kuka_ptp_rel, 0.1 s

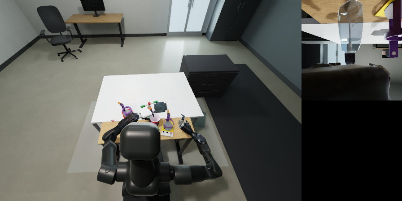R joints -13 -54 17 7 -123 9 -46, 464 -333 139, 94 1 -34, -1 100 -1, 58, tips -55 85 167, -60 158 180, -50 91 113, -69 94 108, -86 95 101. L joints -56 26 -36 -6 34 0 -41, 472 -22 179, 12 -20 -97, 49 -84 23, 43, tips -5 114 152, -4 178 160, 16 107 102, 27 112 103, 43 113 105. Camera -95 -35 1141, 63 1 -78, 2 -100 0

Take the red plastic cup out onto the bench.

R: GRIP(62.0)
L: PTP_REL {A1 0.52, A2 -0.13, A3 -0.39, A4 0.25, A5 0.39, A6 -0.33, A7 0.53}
L: GRIP(49.8)
